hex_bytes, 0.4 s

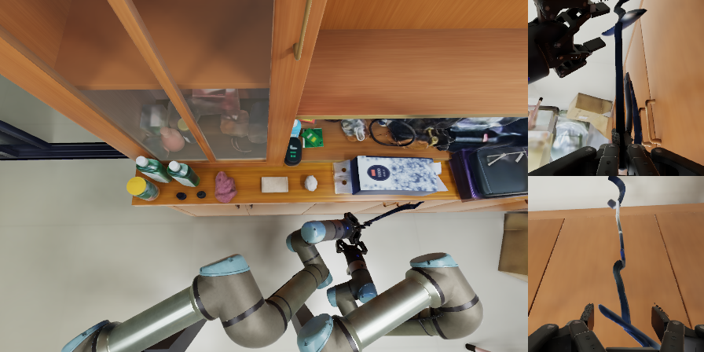R 423 1235 35, 3 67 74, -100 -1 4, 66. L 422 1040 69, 81 57 10, -13 0 99, 6. Camera 926, 1 96 27, 100 -1 0

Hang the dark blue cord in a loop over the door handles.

85E7FC9078077F97FE5D8800800800800800800FEF
